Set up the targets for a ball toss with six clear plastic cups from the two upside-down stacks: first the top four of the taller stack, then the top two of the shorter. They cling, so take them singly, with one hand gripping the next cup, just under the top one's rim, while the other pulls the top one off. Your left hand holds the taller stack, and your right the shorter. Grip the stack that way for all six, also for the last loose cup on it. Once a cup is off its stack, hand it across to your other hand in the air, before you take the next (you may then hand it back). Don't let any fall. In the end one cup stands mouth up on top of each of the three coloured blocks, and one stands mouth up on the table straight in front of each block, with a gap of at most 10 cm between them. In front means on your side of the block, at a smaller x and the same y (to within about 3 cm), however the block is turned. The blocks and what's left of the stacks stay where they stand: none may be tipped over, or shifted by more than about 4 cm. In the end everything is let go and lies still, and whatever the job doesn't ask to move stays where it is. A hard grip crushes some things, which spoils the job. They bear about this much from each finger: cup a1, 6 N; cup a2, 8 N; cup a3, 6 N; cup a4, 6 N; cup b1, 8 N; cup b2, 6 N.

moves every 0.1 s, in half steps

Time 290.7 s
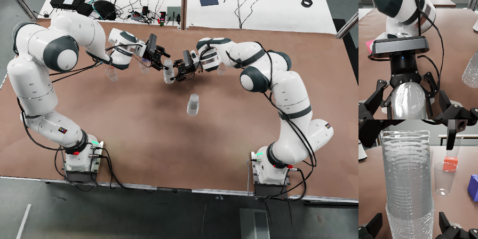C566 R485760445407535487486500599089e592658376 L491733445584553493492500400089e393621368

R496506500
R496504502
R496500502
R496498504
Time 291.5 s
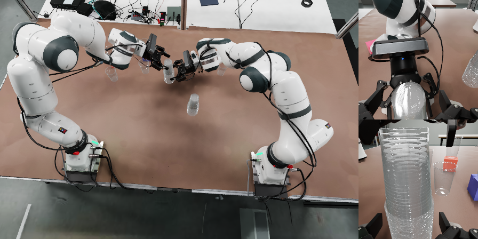C566 R485760446407535487486500599089e591659376 L491733445584553494492500400089e393621368

hold
hold
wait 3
R498496498
R494492498
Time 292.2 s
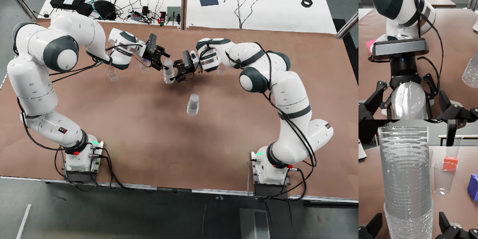C566 R484760446407535487486500599089e591659376 L491733445584553494492500400089e393621368

R494492498
R496494500
hold
hold
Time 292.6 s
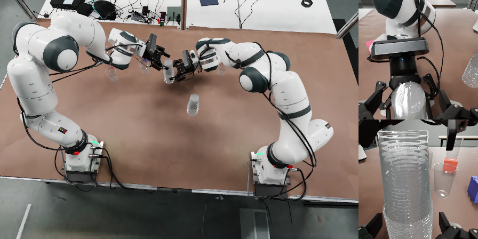C566 R483760446407534487486500599089e591659376 L491733445584553494492500400089e393621368

hold
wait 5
L502502502
R502500498 L502500504
R502500498500498498477 L502500504500500500463
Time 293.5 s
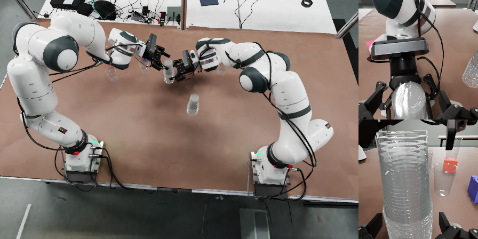C566 R483760446407534487486500599089e591659376 L491732445584553494492500400089e393621368

R502500498500498498477 L502502502500500500463
R502500498502498498478 L502502502498500500464
R502500498502498498494 L500504502498500500481
R504502498
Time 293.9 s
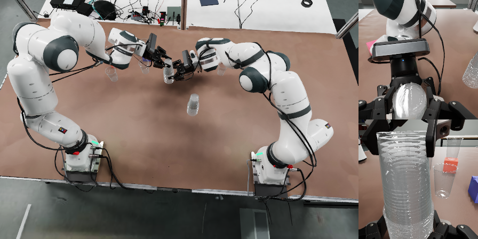C566 R483759445407534487486501599069e591659376 L491732445584553494492500400053e393621368

R504500500 L500504500
R504500500
R504500500
hold
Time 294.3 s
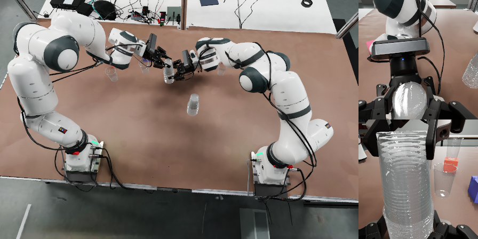C566 R483759446407535487486500599069e591659376 L491733445584553493492500400053e393621369

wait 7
L500504500
L500508500
L500512500
L500514500
L500514500
L500514500
L498514500
L498512500
L498512498
L498510498
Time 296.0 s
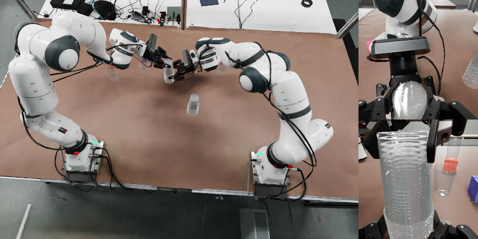C566 R484760446407535487486500599069e591659376 L491733445585553493492499400053e393621369

L498510498
L498510498
L498508498
L498508498
L498506498
L498506498
L498506498
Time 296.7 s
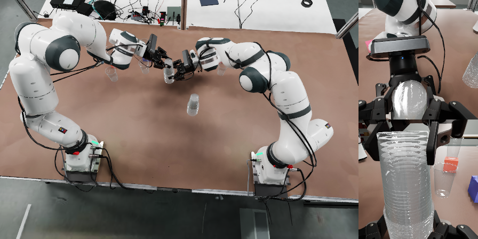C566 R484760446407535487486500599069e591659376 L491734445585553493492499400053e393622370

L498506500
L498504500
L498504500
L498504500
L498504500
L498504500
L498504500
L498504500
L498504500
L498506500
L498510500498498502500
L498510500
L498510500
L498510500
L498510500
L498510500
L498510500
L498510500
L498508500
L498508500
L498508500
L498508500
L498508500
L498508500
L498504500
L498500500
L489478489502498500500
L479458477
L479448477504498500500
L479440477506498500500
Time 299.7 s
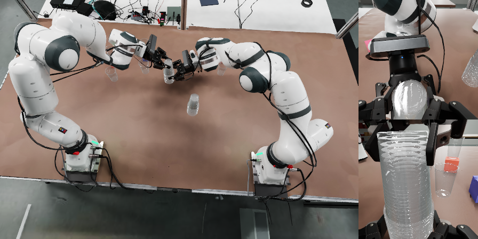C566 R483759445408535486485500599069e591659376 L491734444584553493492500400053e393621369

L483428481508498498500
R504500506 L487420485508498496500
R504502508 L491412488510498496500
R504502508 L494410490510498496500
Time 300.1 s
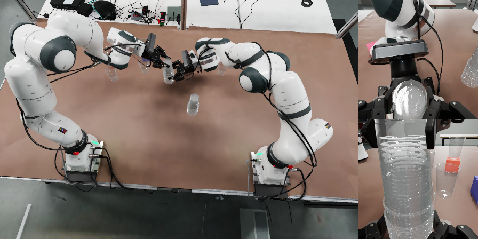C566 R483759444408535486485500599069e591658376 L490730444584553494492502400053e392619366

R504502508 L496406490510498494500
R504502508 L496406490510500494500
R504500506 L496402490510500494500
R502500504 L496400490512500493500
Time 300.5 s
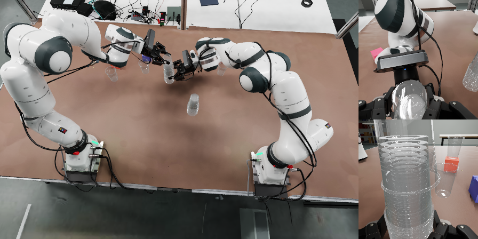C566 R484760445407535486486500599069e591658376 L491723445585552496492506401053e390617363

L495396486512500493500
L493392482512500493500
R496500498 L491388480514500493500
R496500498 L489386481514500493500
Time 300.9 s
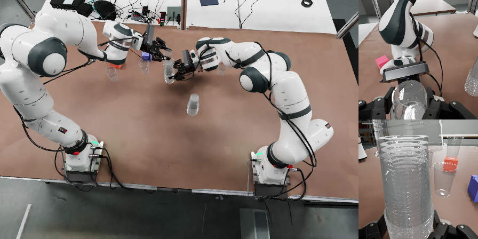C566 R484760446407536487486500599069e591658376 L491714445586550499492511401053e388614359

R496500498 L489406481510498494500
R496500498 L489428481508498496500
R496500498 L489446481
R496500498 L491454482
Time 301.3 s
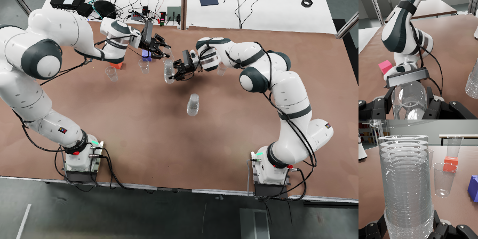C566 R484760446407535487486500599069e591658376 L491709445587550500492514401053e387612355

R496500498 L493456484
L493454484
L493456486
L495462488
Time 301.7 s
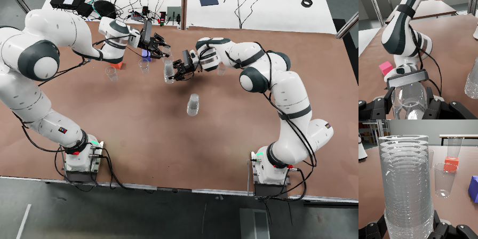C566 R484759445407535486485500599069e591658376 L490706443587549501492516402053e385611353

L498472492
L500486496
L504496502
L506502504
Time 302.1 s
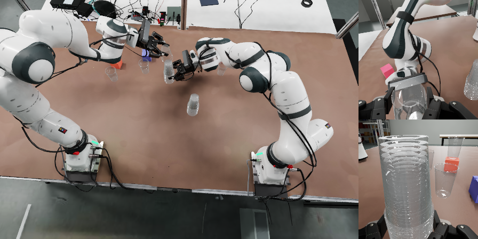C566 R484759445407535486485500599069e591658376 L489703442587549502492517402053e384610350

L506504506
L506504506
L506504506
L506504506
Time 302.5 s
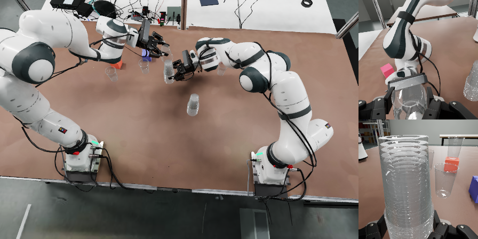C566 R484759445407535486485500599069e591658376 L489703442587548502493516402053e384610350

L506504506
L506504506
L506504506
L504504506
L504502506
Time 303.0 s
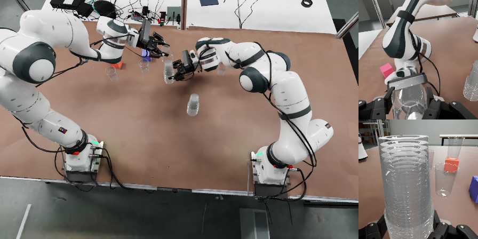C566 R484759445407535486485500599069e591658376 L489703442587549501493516401053e384610351

L504500506
L502498504
hold
hold
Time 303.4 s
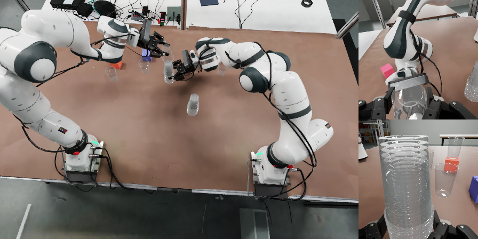C566 R484759445407535486485500599069e591658376 L490703443588548501493516401053e385610352

hold
hold
R500500502498502502520 L506480502500500496500
R500500502498502502520 L514460507502498494500
R500500502498502502520 L535446520503496486500
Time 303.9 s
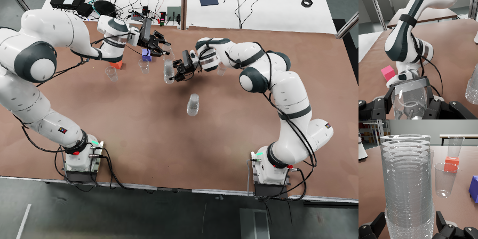C566 R484760445407535486485500599086e591659376 L491701444589546502494516402053e385610352

R500500502498502502508 L554440529503492478500
L560446531505492476500
R514486503 L568456535507494476500
R528476505 L572462540509494474500
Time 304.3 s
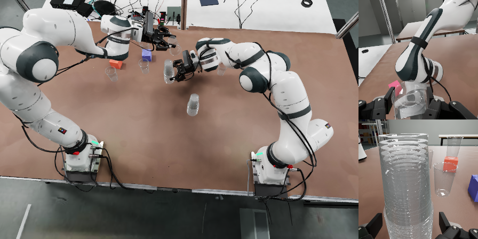C566 R484760446407535487486500599089e591659376 L500691448594534507501516401053e386611353

R536468504 L570464543511494475500
R554450503 L568466543511492475500
R570436498502498500500 L566466541511492475500
R564446489 L548476532509494484500
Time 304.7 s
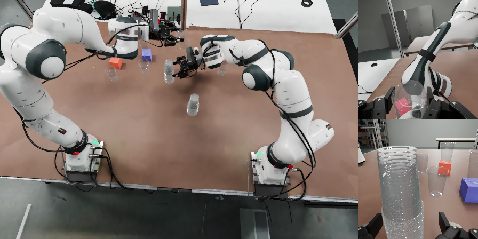C566 R489755450406533489488500599089e594656377 L510685453597521512508518402053e390614358

R567438483504496498500 L529488521479492487500
R569432477508494500500 L513498511449488491500
R565438473508494500500 L502500506441488491500
R567430473512494501500 L500498504429486492500
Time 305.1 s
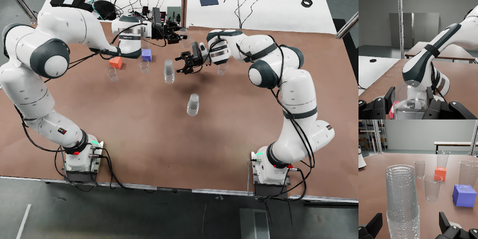C566 R496746452405531490489498599089e599649375 L513684455597518513514496401053e391615360

R567422473514494501500 L498498502421486490500
R567414473516494503500 L498500502413484488500
R567408473516494505500 L498502502409484489500
R569408473518496505500 L496504502407482489500
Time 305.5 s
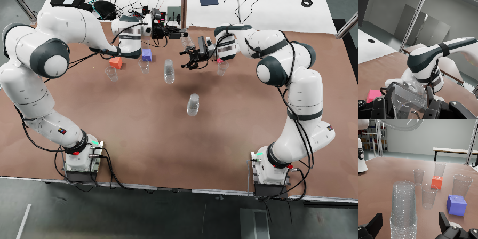C566 R503734453404527492489491599089e604641372 L513683455598518513520452414053e391615360

R569408473518496505500 L496504502405482489500
R553436469514496503500 L496504502434488493500
R551436469514496503500 L496504504436488493500
R551434471514496505500 L496506504428488494500
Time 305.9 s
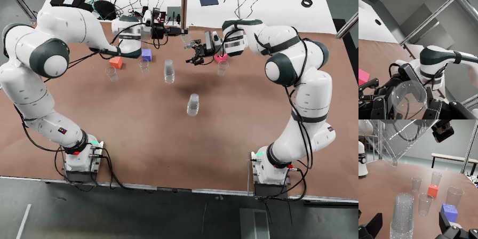C566 R509722454403524494490485598089e608634368 L513683455598517513521422442053e391615360

R557424475516496507500 L496506502416486492500
R549440476512498505500 L496506502440490495500
R551434477512498505500 L498506502438490495500
R553430475514498505500 L498508502428488494500
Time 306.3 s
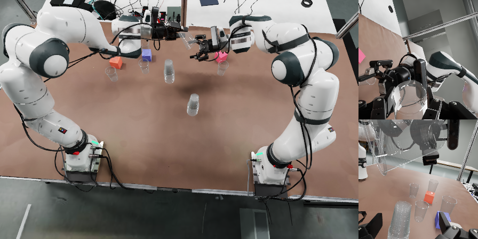C566 R515713454402520495491479597089e612629365 L513683455598517513520405476053e391615360

R555418477516498507500 L498508502416486492500
R547438476514498505500 L496508502440490495500
R549434476514500505500 L496508502438490495500
R551432475514500505500 L496508502428490494500
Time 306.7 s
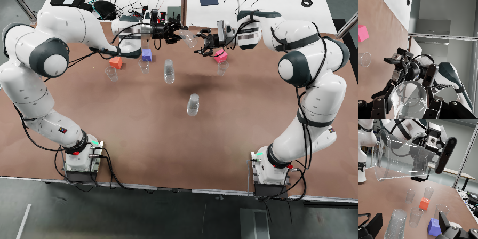C566 R520702455401517496492473596089e615625361 L513683455598517513515402514053e391615360

R555422477516500507500 L496506502416488492500
R545438476512500505500 L496506502438492495500
R547434478512500505500 L496506500438492495500
R547432478514500507500 L498508498428490494500
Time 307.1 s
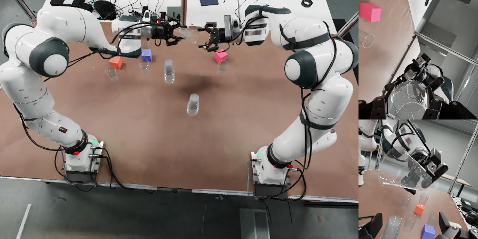C566 R526692456401513498494467594089e619621358 L513683456598516514507414550053e390615361

R553424477516500507500 L498508498416488492500
R557418479516500509500 L496508498405486491500
R559414479516500509500 L496508500397484489500
R523440477512500505500 L496508500426490494500
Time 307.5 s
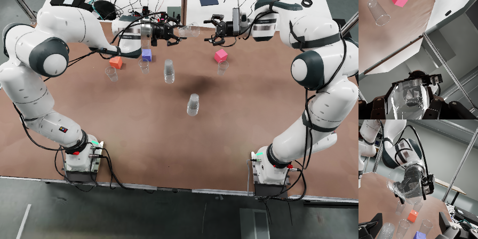C566 R532680457400508499496461592089e621618354 L513683455598516514497447585053e390615361

R485470475508500504500 L496508500458496498500
R449494473 L496508498484500501500
R431508473 L496506498494502502500
R429514480 L496506498
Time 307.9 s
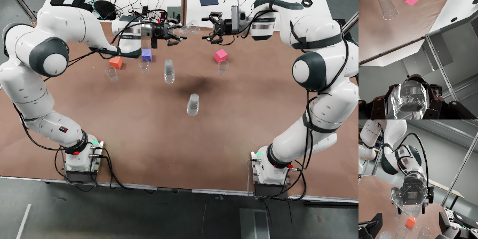C566 R527677454400506498496459591089e621617352 L513683456598516514494458591053e390616361

R437516487 L496506498
R460514494 L496506498
R468512500 L498506498
R474510503 L500504498
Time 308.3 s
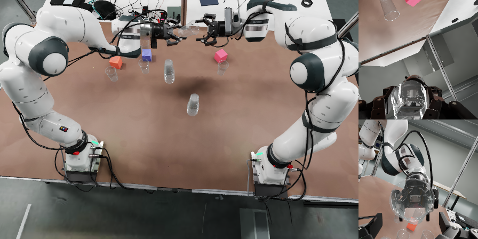C566 R520678453400506498495460591089e619618353 L512684456598517513495458591053e390616361

R472508503504502498500
R470508504504502498500
R470508502504502498500
R470508502
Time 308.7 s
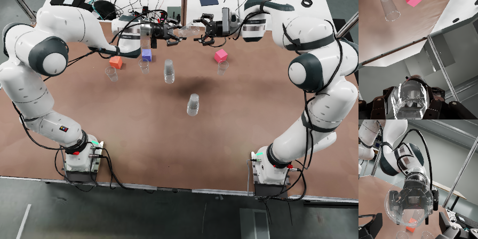C566 R517678453400506498495460591089e618618353 L512684455598518512496458591053e390616361

R472510501
R476508501504502496500
R482508501504502496500
R488506501
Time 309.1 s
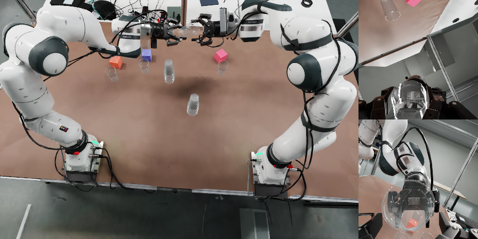C566 R515678453400506498495459591089e617619354 L512684455598518512496458591053e390616362

R492506500
R494508500
R494506500
R494504498
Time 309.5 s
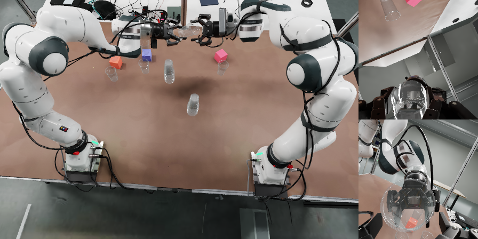C566 R514679453400507498495459591089e617619353 L512684455598518512496458591053e390616362

hold
hold
hold
R504498502
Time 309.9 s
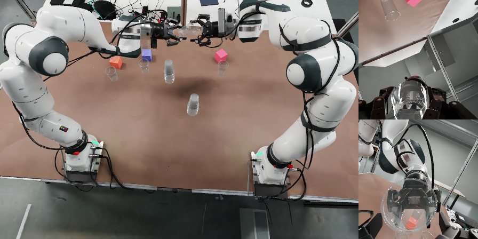C566 R513679453400508499495458591089e616619353 L512684455598518512496458591053e390616362

R504500502
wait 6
R500494496500498504500
R500488494500496508500
R500488494500496508500
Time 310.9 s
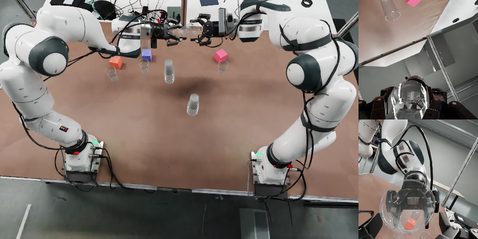C566 R513678453400506499496458591089e616619353 L512684455598518512496458591053e390616362

R502492494500498506500
R502496496
R502498496
R504500496
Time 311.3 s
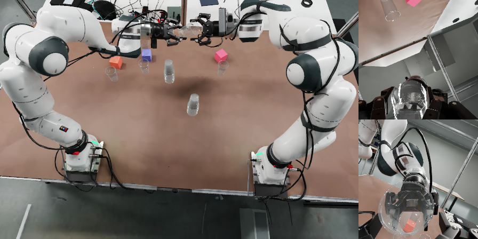C566 R513677453400505499497457590089e616619353 L513684455598518512496458591053e390616362

R504500494
R504500496
R504500496
R504500498
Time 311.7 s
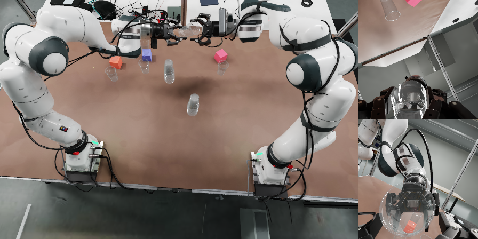C566 R513677453400505498496457590089e616619354 L513684455598518512496458591053e390616362

hold
hold
hold
hold
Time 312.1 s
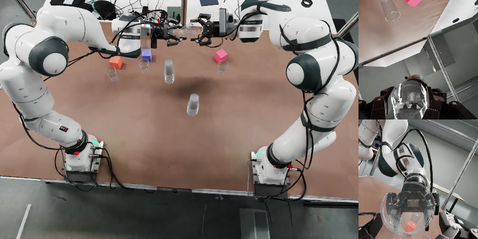C566 R514678453400504498496458590089e617619354 L512684455598518513496458591053e390616362

hold
hold
hold
R498498498500498500473
R498500498500498500473
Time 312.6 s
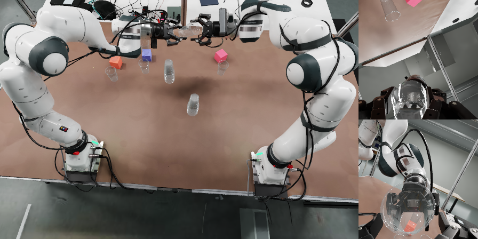C566 R514677453400504498496458591080e617619354 L512684455598518513496458591053e390616362

R500500498500500498474
R500500500500500498490
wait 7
R504496498
R510492498
R516486495
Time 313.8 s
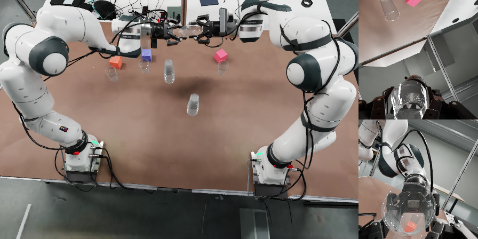C566 R514677453400504498496457590062e617619354 L513684456598518513496458591053e390616362

R522484491
R538484492 L498504498500500500536
R554484491 L496506498498500502536
R572494498496502494500 L476504497498500502536
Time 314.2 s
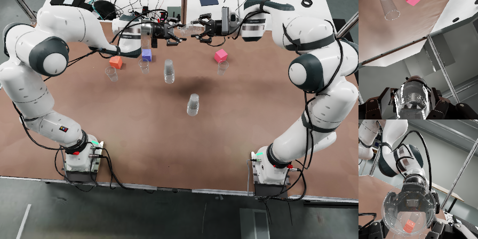C566 R518676454400505499497456590062e618618352 L513684456598518513496458591074e390616361

R584506502492500490500 L458498496500500502523
R582530508487502487500 L443490489500500500509
R577548516485502483500 L431480481
R569560521483502479500 L423472474
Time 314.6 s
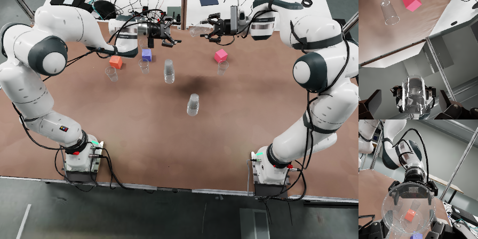C566 R530680457401512501496459591062e621617352 L507685457597518514495459591089e388615361

R545548514485500485500 L438472471
R541552522485502483500 L444472469
R542562530485504481500 L450472466
R550572540485506477500 L448474469
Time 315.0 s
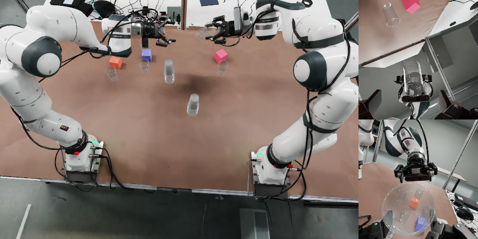C566 R537687459402521503495465593062e622617353 L500684457597518514495459591089e386613358

R540558536487504481500 L456476470
R542558540487504481500 L467478474
R544562544485504479500 L479480475
R551572550483504477500 L485482477
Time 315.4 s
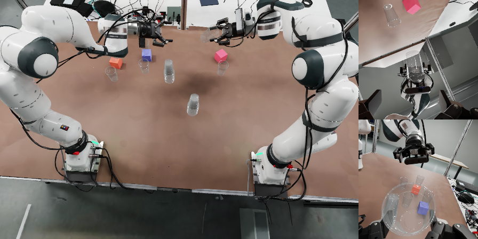C566 R544695464405531504495470595062e622619355 L497683456597518514495459591089e384612355

R538558542487502483500 L487482479
R540560544487504481500 L489484483
R544566546485504479500 L491488486
R553572549483506477500 L496492492
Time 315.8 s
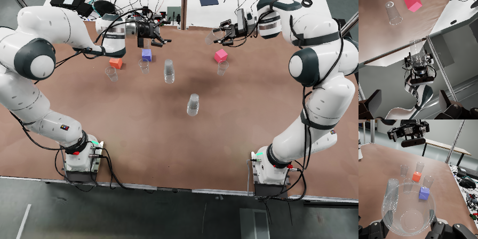C566 R551703469408540505495476597062e622621359 L495681453598518513496458591089e383611353

R540558540487504481500 L500498496
R542562542487504481500
R544566544485504479500 L504502502
R550574548485504475500 L504502504
